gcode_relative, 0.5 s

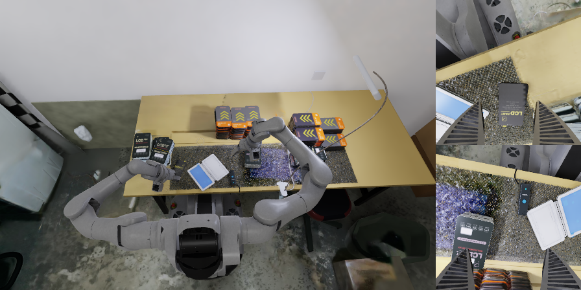R 498 -233 199, 21 11 -97, -16 98 8, 119. L 423 185 89, 34 -12 -93, 34 94 0, 86. Camera -170 -43 1379, 53 -3 -85, -5 -100 1

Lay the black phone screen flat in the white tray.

T1 G91 G1 X2.6 Y0.5 Z-1.3 A-1.8 B0.1 C3.0 S119.1
T2 G91 G1 X6.6 Y0.0 Z-13.5 A0.0 B0.4 C-1.3 S86.2
